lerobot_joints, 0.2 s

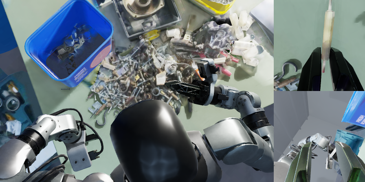R joints 13 -28 -13 -14 83 50 64, 169 -113 180, 52 79 34, 39 13 -91, 31. L joints -94 74 -114 -19 27 -38 -48, 146 162 38, -21 -1 -98, 12 99 -3, 10. Camera 38 43 1016, 18 -9 -98, -42 -91 0
{"right_j1.pos": 13.0, "right_j2.pos": -28.0, "right_j3.pos": -12.9, "right_j4.pos": -13.9, "right_j5.pos": 82.9, "right_j6.pos": 50.1, "right_j7.pos": 64.1, "right_grip.pos": 38, "left_j1.pos": -94.4, "left_j2.pos": 74.0, "left_j3.pos": -113.7, "left_j4.pos": -18.7, "left_j5.pos": 26.7, "left_j6.pos": -38.3, "left_j7.pos": -47.6, "left_grip.pos": 13}

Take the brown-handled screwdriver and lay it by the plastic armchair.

{"right_j1.pos": 13.0, "right_j2.pos": -28.0, "right_j3.pos": -12.9, "right_j4.pos": -13.9, "right_j5.pos": 82.9, "right_j6.pos": 50.1, "right_j7.pos": 64.1, "right_grip.pos": 39, "left_j1.pos": -91.2, "left_j2.pos": 72.8, "left_j3.pos": -113.7, "left_j4.pos": -16.7, "left_j5.pos": 29.1, "left_j6.pos": -37.2, "left_j7.pos": -46.7, "left_grip.pos": 0}
